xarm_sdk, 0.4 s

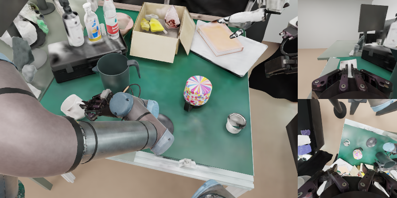R 381 -367 434, 48 0 -88, -2 100 -1, 87. L 504 242 102, 31 89 -34, 94 -33 0, 12. Camera -3 -7 858, 58 -2 -82, -1 -100 1
right.set_servo_cartesian([380.7, -367.3, 433.5, -179.5, 28.9, -178.7])
right.set_gripper_position(848)
left.set_servo_cartesian([504.3, 241.6, 102.1, 179.4, -70.2, 71.2])
left.set_gripper_position(120)

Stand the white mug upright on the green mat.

left.set_servo_cartesian([494.9, 214.7, 89.8, 179.3, -70.1, 71.4])
left.set_gripper_position(1)
